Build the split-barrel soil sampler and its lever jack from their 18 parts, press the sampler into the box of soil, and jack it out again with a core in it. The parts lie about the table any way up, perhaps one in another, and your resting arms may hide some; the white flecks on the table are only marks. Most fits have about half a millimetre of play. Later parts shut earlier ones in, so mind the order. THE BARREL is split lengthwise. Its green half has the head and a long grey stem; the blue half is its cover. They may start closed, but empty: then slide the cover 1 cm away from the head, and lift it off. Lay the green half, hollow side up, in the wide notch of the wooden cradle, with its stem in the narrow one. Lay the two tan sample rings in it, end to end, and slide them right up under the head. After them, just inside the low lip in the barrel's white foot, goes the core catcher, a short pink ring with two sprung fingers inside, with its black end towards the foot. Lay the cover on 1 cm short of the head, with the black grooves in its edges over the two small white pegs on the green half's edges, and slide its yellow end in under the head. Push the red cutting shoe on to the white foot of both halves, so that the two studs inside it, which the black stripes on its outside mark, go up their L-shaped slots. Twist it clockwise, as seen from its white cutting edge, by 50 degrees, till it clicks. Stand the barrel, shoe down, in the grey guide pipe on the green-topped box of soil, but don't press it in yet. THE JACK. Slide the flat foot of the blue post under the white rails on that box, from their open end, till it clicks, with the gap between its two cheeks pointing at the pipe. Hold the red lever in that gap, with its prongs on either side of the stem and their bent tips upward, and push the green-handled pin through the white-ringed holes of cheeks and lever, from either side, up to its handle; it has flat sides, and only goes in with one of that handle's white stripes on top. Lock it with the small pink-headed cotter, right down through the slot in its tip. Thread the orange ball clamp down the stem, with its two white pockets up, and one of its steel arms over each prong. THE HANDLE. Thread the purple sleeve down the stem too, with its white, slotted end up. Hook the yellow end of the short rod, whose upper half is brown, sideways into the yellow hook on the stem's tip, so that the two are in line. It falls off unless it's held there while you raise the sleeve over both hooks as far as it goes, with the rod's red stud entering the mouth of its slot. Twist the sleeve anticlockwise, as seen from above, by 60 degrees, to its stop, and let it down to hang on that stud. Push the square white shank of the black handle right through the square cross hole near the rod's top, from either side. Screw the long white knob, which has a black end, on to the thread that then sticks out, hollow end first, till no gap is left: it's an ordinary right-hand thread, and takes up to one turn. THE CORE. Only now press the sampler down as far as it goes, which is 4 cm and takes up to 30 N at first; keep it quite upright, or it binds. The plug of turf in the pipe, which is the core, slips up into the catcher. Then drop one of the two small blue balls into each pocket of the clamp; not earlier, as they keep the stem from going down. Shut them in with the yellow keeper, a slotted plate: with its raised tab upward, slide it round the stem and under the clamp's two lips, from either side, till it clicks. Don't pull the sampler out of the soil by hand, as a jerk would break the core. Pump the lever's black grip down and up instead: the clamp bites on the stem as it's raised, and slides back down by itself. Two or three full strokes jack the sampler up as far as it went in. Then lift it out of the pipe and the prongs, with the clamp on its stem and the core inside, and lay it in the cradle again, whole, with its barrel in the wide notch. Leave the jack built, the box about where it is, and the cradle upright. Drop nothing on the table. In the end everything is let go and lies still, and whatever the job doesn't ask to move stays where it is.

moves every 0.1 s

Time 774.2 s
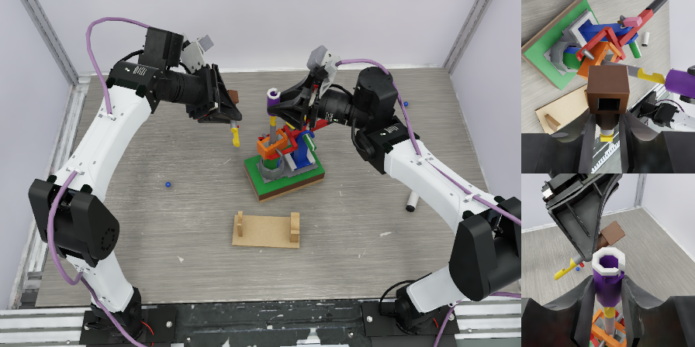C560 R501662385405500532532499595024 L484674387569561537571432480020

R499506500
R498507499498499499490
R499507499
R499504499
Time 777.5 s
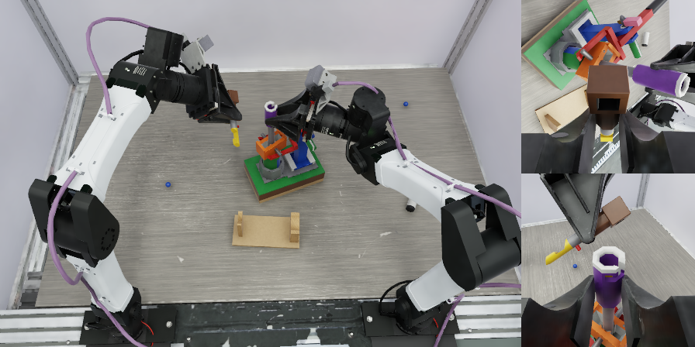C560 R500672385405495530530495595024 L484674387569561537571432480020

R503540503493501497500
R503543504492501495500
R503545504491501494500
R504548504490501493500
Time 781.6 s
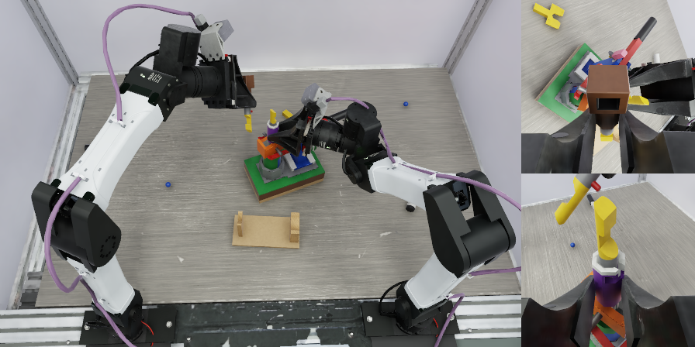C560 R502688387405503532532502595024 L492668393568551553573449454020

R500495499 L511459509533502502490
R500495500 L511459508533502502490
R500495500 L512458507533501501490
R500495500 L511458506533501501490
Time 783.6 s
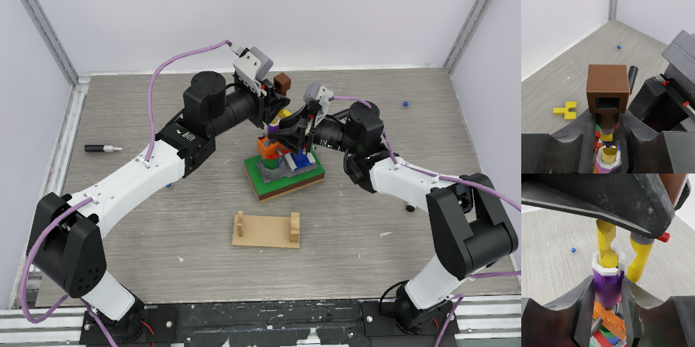C560 R502685386405500532532500595024 L509663392576508564565497424020

R499507502 L495490496507499498490
R500507502 L495491495507499498490
R500507502 L496490496506499498490
R499507502 L496490496506499499490
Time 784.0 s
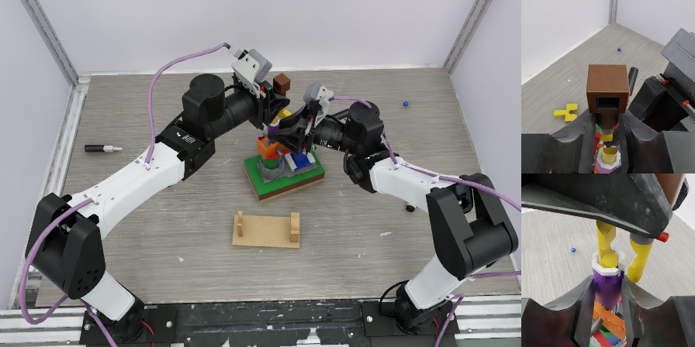C560 R502685386405500532532500595024 L509663392576506564565498424020

R499507502 L496490496505499499490
R500506502 L496490496505499499490
R500506501 L497490497504499499490
R500506501 L498491498504499499490
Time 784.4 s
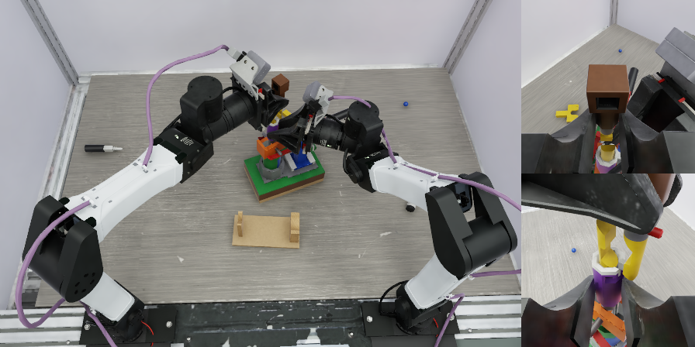C560 R501685386405500531531500595024 L508662391576505565565499424020

R501506501 L499493500503499499490
R501506501 L499497501
R501506500
R501506500 L500503501
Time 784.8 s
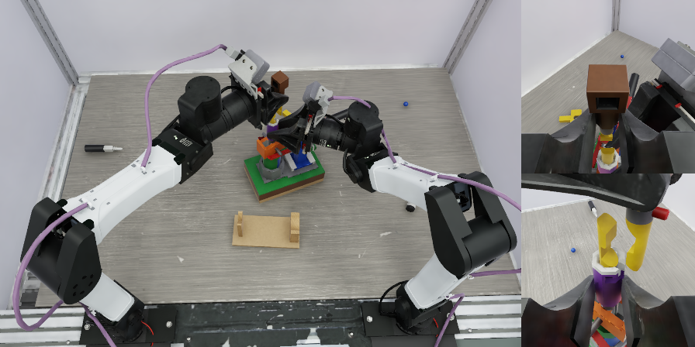C560 R501686387405500531531500595024 L508660391576502565565501424020

R501505500 L500503500
R501505500 L500503500
R501504500 L500502500
R501504500
R501502499
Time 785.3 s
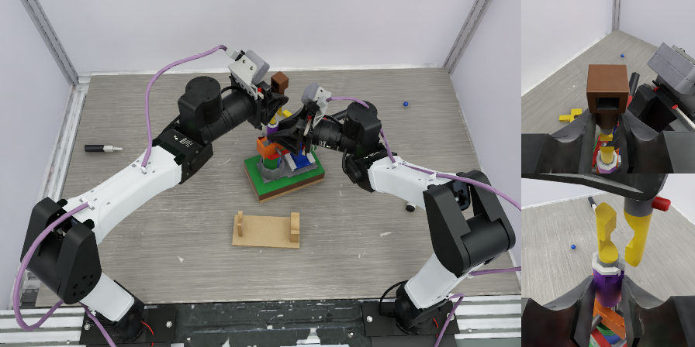C560 R501687387405502531531500595024 L508660391576502565565501424020

R501498499
R501497499
R501497499
R501497499
R500497499
R500497499
R500497499
R500497499
R500497499 L498502500
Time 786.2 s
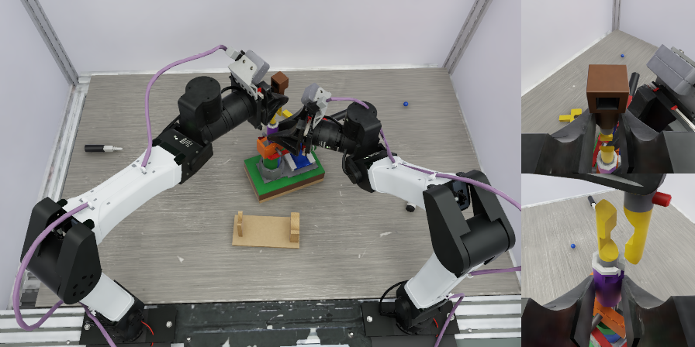C560 R501688387405502531531500595024 L508660391576502565565501424020

R500497499 L496502500
R500497500 L495502499499499500490
R500497500 L495502497
R500497500 L495501495
R500497500 L494499496
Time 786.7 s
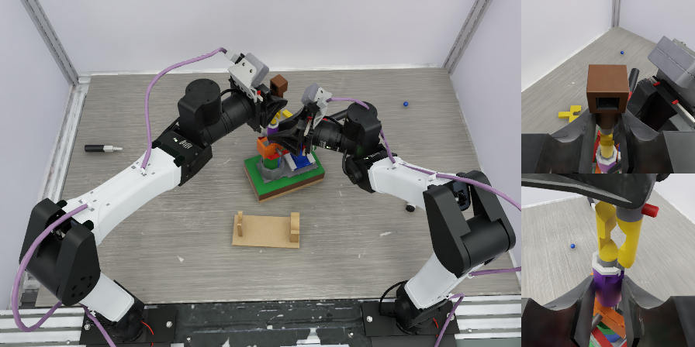C560 R501688387405502532532501595024 L507662390576503565565501424020

R500497500 L496498497
R500497499 L497497498
R500497500 L498498499
R500497500 L498498499
R500497499 L498498499
R500497500 L498498499
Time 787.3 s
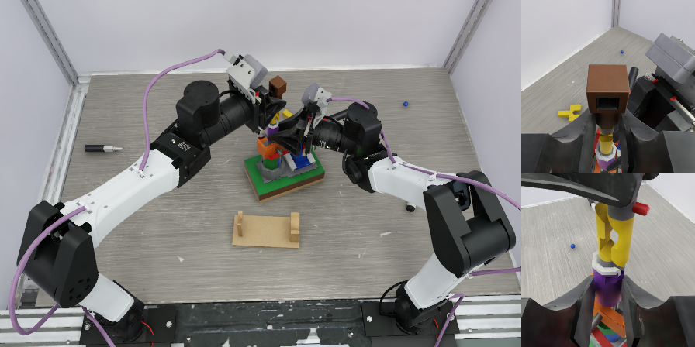C560 R501688387405502532532501595024 L507662389576503565565501424020

R500498500 L498498500
R499497500
R500497500
R500497500
R500498500
R499498500
R499498500
R499498500 L500500500500502500490
R500498500 L500500498500503500490
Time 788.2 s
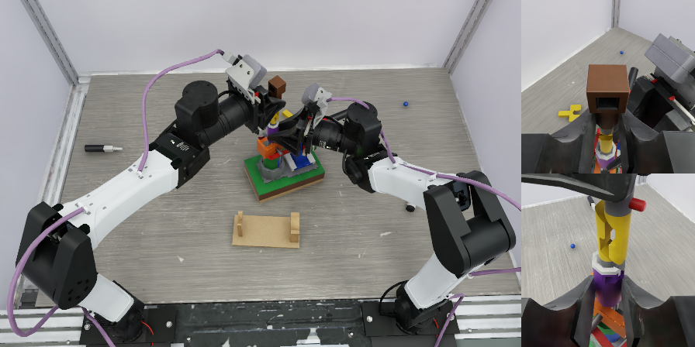C560 R501688387405502532532501595024 L507661389576503565565501424020

R500498500 L499500497500504500490
R500498500 L499500496500505500490
R499498500 L498500495500505500490
R500498500 L498499495500505500490
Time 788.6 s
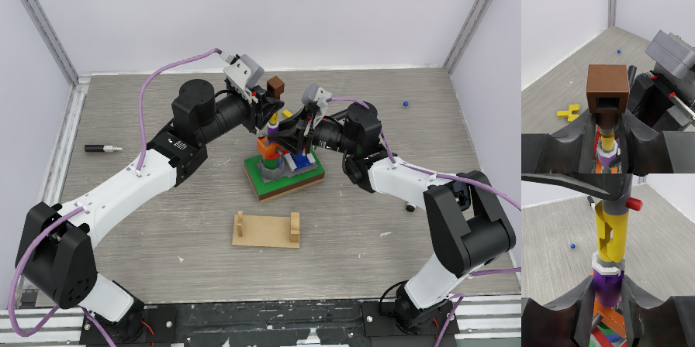C560 R501688387405502532532501595024 L506661389578503563563501422020

R500498500 L497499495500504500490
L497499496500503500490
R500498500 L498500497
L499501497
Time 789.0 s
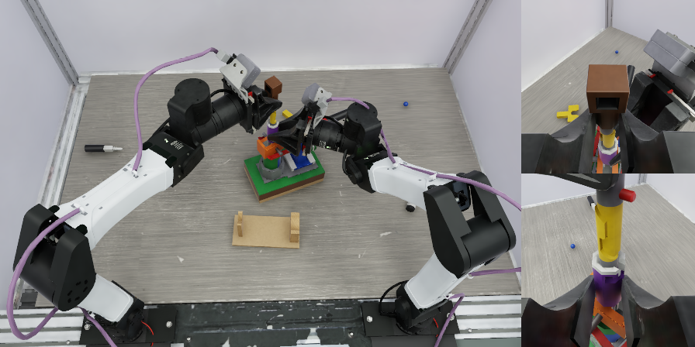C560 R501688387405502532532501595024 L505661388579502562562501421020

L500501498
L500502498
L500502498
L500501498
L500501498
